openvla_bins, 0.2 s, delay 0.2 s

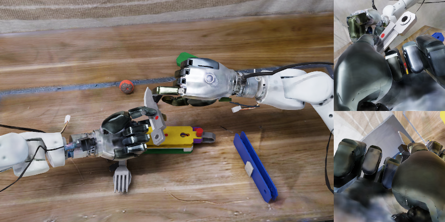R -14 -34 842, -79 15 59, 59 41 69, 22, tips -9 -143 243, -9 -173 244, 5 -144 145, 30 -140 147, 46 -147 132. L -21 5 825, 81 -38 -44, 57 43 70, 11, tips -42 154 229, -42 175 229, -22 150 141, 1 149 140, 15 160 128. Camera 881, 0 -57 -82

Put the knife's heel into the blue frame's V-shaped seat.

125 129 130 128 128 128 52 128 128 128 128 128 128 128 128 128 128 128 128 128 128 128 128 128 128 128 128 128 0 128 128 128 128 128 128 128 128 128 128 128 128 128 128 128
